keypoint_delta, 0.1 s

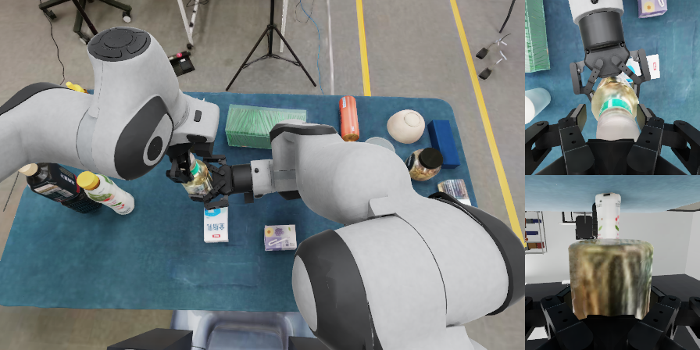R -175 690 252, -99 0 -10, 10 0 -99, 64. L -152 575 259, 3 100 -1, -9 -1 -100, 58. Camera 839, 1 93 37, 100 -1 0

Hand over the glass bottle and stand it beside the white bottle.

R500501500505500461496500541 L502502500497501542489500460
